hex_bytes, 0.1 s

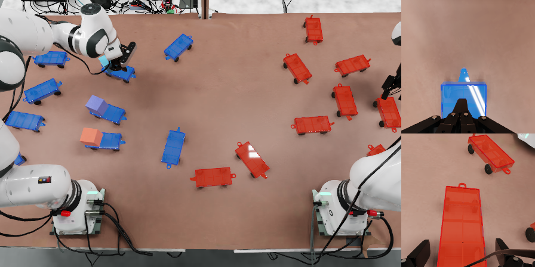R 848 973 513, -13 76 -64, -98 -20 -3, 89. L -380 975 689, 1 100 0, -39 0 -92, 0. Camera 1041, -1 94 34, 100 1 0

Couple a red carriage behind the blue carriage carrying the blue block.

7D57FB83C800800800008802802817800800800FEA
